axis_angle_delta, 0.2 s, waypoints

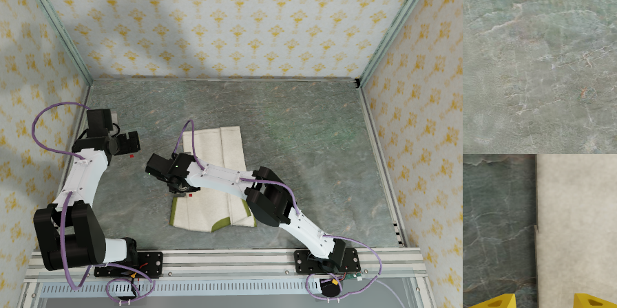R 253 145 41, 30 4 -95, 10 -99 -1, 30. L 353 359 146, 55 14 -82, 21 -98 -3, 93. Camera -135 22 987, 47 -3 -88, -2 -100 3

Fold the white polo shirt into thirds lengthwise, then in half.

right position: -0.4 -0.2 -1.8; rotation: -0.62 0.18 0.76 2.6
left position: 0.0 0.0 0.0; rotation: 0.80 0.40 0.44 0.1
